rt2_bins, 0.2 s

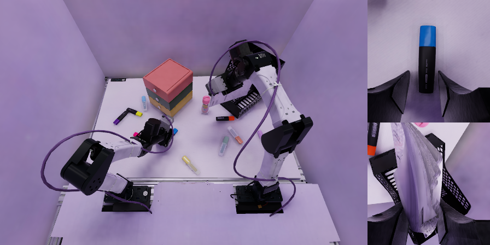R 433 -171 280, 40 27 -87, 75 44 49, 34. L 289 131 33, 63 -43 -65, -56 -83 0, 42. Camera -127 20 854, 52 2 -85, 0 -100 -2

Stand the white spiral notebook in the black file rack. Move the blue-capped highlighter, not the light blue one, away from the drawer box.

0 130 119 128 129 125 133 255 125 132 139 128 128 128 126
